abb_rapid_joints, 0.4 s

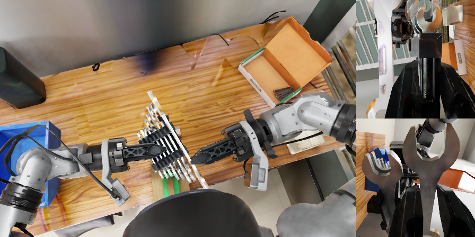R joints -60 -86 69 -21 -48 -44 -47, 164 -38 205, -12 99 -3, -18 1 98, 17. L joints -51 65 -48 1 54 -62 35, 206 15 163, -14 -99 -3, 17 0 -99, 19. Camera 87 15 698, 30 -8 -95, -27 -96 0
T_ROB_R: MoveAbsJ [-59.8,-86.2,68.5,-20.8,-47.7,-44.3,-46.7], vmax, fine, tool0;
T_ROB_R: g_MoveTo 17.2;
T_ROB_L: MoveAbsJ [-51.4,65.0,-47.5,1.1,53.9,-62.1,34.5], vmax, fine, tool0;
T_ROB_L: g_MoveTo 19.0;

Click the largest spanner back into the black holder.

T_ROB_R: MoveAbsJ [-58.0,-85.2,69.2,-20.4,-50.0,-41.5,-47.1], vmax, fine, tool0;
T_ROB_R: g_MoveTo 0.0;
T_ROB_L: g_MoveTo 0.0;
